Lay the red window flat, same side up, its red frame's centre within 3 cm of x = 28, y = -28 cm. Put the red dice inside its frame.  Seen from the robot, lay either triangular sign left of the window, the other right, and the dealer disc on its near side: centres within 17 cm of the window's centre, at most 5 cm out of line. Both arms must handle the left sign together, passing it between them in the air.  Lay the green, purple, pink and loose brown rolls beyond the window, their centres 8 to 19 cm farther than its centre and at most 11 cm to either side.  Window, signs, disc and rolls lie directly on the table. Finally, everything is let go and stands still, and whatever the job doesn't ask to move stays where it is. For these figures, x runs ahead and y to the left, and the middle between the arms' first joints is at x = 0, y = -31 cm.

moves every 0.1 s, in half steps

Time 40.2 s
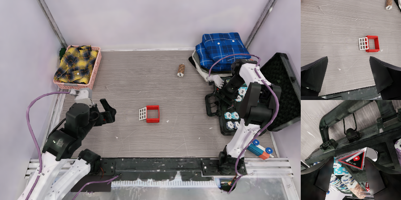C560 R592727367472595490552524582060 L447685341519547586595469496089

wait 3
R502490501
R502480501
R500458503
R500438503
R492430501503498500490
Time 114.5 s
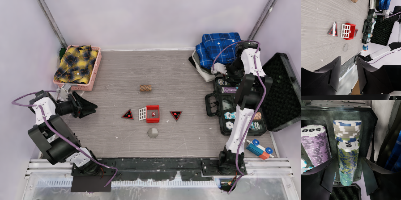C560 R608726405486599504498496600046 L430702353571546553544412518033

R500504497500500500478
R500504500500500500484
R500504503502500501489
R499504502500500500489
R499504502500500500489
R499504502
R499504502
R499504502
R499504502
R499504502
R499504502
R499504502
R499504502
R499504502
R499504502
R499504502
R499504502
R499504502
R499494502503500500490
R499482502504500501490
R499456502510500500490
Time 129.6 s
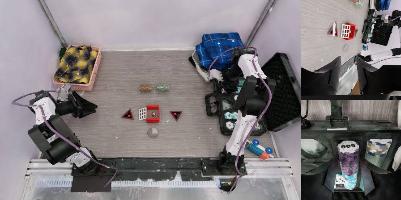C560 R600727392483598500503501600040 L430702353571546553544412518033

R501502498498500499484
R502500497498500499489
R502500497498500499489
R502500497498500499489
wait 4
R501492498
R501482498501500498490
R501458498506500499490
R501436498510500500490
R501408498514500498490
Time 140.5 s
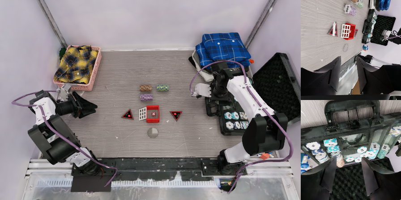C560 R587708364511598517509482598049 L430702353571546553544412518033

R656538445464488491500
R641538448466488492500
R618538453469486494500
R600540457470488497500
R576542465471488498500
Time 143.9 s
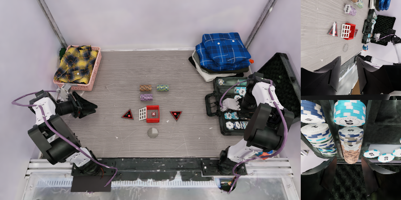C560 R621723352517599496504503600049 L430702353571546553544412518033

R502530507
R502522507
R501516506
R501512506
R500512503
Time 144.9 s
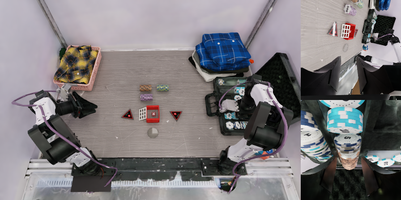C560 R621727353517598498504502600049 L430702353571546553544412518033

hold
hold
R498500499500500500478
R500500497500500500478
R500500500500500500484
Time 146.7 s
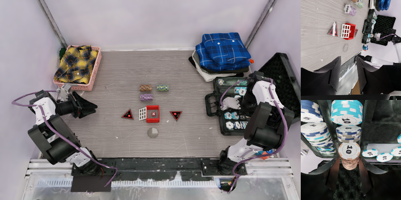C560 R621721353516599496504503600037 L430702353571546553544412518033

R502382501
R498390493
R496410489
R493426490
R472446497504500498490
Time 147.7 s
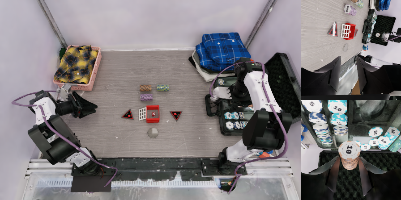C560 R602705359516599502497499600037 L430702353571546553544412518033

R333478543527512498490
R326478549530514497490
R320478560532516497490
R316478572534518498490
R319476575537520498490
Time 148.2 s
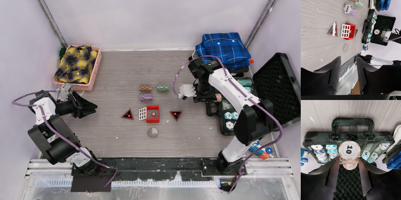C560 R564705367516598512493489599037 L430702353571546553544412518033

R319474575538520499490
R329474572538518499490
R338472566537516500490
R357472558533514500490
R374470551530514497490
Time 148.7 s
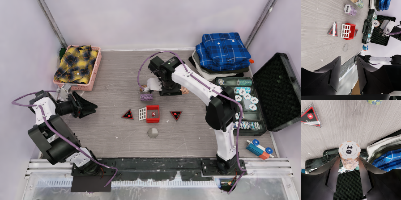C560 R527707379515595527496473596037 L430702353571546553544412518033

R398474543526512495490
R414480535524510495490
R442496524519508492490
R458506519518508493490
R478518513516506492490
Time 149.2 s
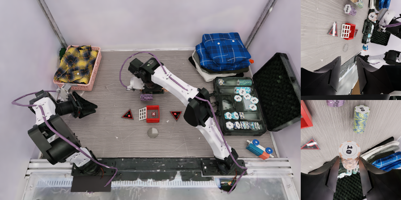C560 R510712385517593533498467594037 L430702353571546553544412518033

R486526515515506494490
R491532516517504498490
R492544517516504499490
R495550516517502500490
R490534520519502504490
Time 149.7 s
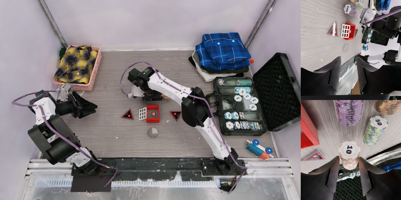C560 R511727383523593529497471596037 L430702353571546553544412518033

R485520524521502508490
R481504528524500511490
R482498527523500510490
R485496524521500508490
R487488520520500507490
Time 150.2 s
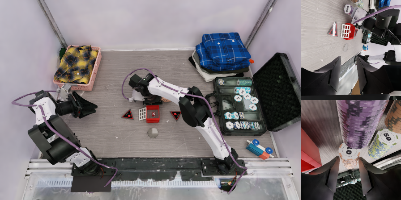C560 R511735383522592532497467594037 L430702353571546553544412518033

R486494519517502508490
R486494519514502508490
R487494518512502507490
R488494516510502507490
R489494514510502507490
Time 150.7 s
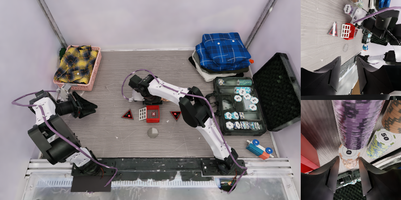C560 R511735384522591535497465593037 L430702353571546553544412518033

R488494513510502507490
R488494513508502506490
R489494512508502506490
R490494510505502506490
R491494508505500506490
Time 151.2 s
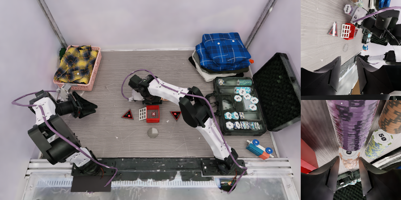C560 R510735385521590537498462593037 L430702353571546553544412518033

R492496507504500505490
R495496504
R495496504
R496496502
R496496502
R494496501
R494496501
R494496501
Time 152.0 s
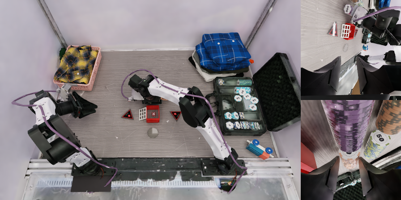C560 R509735386520590538498461592037 L430702353571546553544412518033

R497496500
R500496500
R500496500
R501496498
R501496498
R501496498
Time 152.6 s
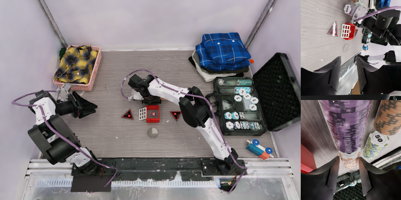C560 R509735386520590539499461592037 L430702353571546553544412518033

R501496498500500500520
R501496498500500500520
R502496497500500500518
R508494496
R510496497
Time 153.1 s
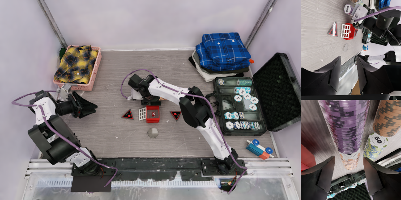C560 R508735386517590539500461592056 L430702353571546553544412518033

R510496497
R508500496
R508498496
R507498498
R505478494
R500460490
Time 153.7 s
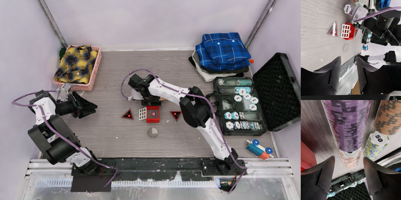C560 R509734385519591538499462592056 L430702353571546553544412518033

R495430486
R486404485
R482394484
R487398478
R518422476499510502500
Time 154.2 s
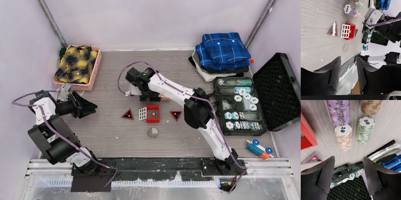C560 R507719384517591539500461592056 L430702353571546553544412518033

R545444476498518503500
R587460477493532510500
R613468479492542517500
R639474481489552524500
R642476484492558531500
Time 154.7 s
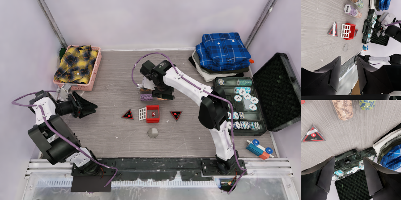C560 R528709379520593531521465591056 L430702353571546553544412518033

R632482481492556534500
R618486483492554534500
R600492487493548532500
R584498491493542530500
R560504493493532522500
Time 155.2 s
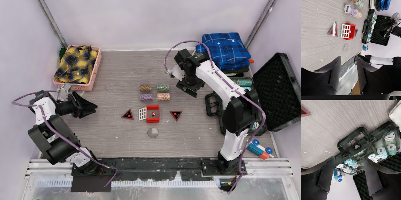C560 R555704375515596522556473578056 L430702353571546553544412518033

R541506496493524520500
R517510498495514514500
R501514496494508511500
R492514497496502509500
R489512502497502508500
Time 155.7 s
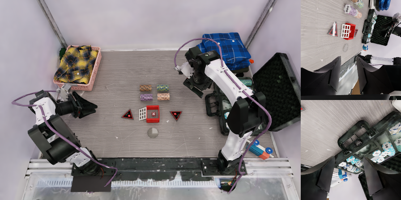C560 R560703374511597520564478573056 L430702353571546553544412518033

R489510502498500506500
R489510504
R489510504
R491510506
R494508505
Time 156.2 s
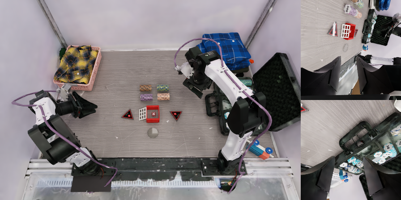C560 R559703374509598519564479574056 L430702353571546553544412518033

R495508506
R498508503
R499506502
R499506502
R500506500
R500506500
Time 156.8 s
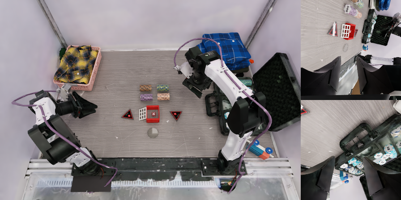C560 R559704374508598520565480573056 L430702353571546553544412518033

R502504501
hold
hold
hold
hold
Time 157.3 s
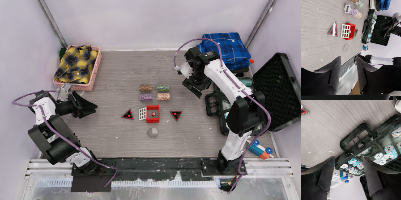C560 R559704374509598519565480574056 L430702353571546553544412518033

hold
hold
hold
hold
hold
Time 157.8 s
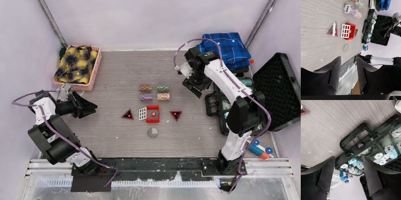C560 R559704374509598519565480574056 L430702353571546553544412518033

hold
hold
hold
hold
hold
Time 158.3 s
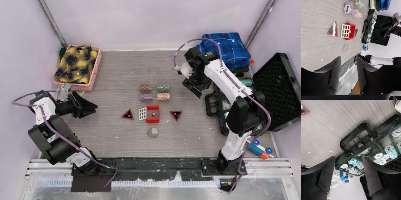C560 R559704374509598519565480574056 L430702353571546553544412518033

done
